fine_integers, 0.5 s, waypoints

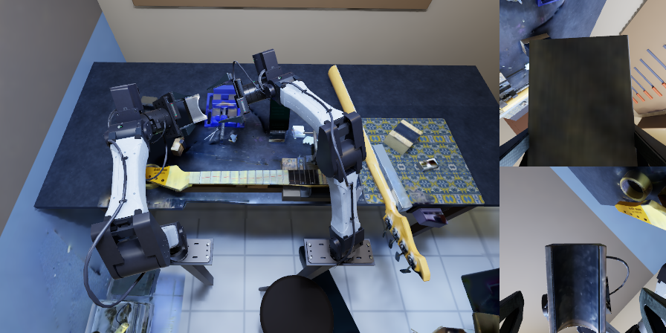R 377 129 261, -21 95 -23, -69 -31 -65, 98. L 328 195 288, 65 -65 -38, 69 31 65, 69. Camera -178 38 873, 49 -1 -87, 0 -100 1
37681,12885,26066,-17788,5703,7457,9820,32840,19532,28807,13841,13924,-24,6942

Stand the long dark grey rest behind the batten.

37698,12886,25991,-17776,5663,7434,9820,32344,18887,29559,13810,13433,-114,5022
